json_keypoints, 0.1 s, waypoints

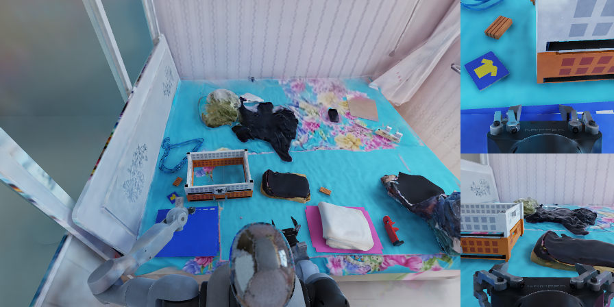R 419 -211 131, 96 15 -24, 15 -99 -1, 103. L 550 311 15, 60 0 -80, -1 -100 0, 60. Camera -120 66 1236, 67 -1 -74, -2 -100 0
{"right": {"points": [303.7, -228.7, 160.3, 409.4, -149.6, 132.3, 428.1, -271.5, 130.5]}, "left": {"points": [478.0, 312.0, 110.8, 549.8, 271.3, 14.9, 550.5, 351.7, 15.0]}}

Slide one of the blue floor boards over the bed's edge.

{"left": {"points": [458.0, 310.3, 111.3, 529.8, 269.5, 15.4, 530.2, 349.4, 15.0]}}
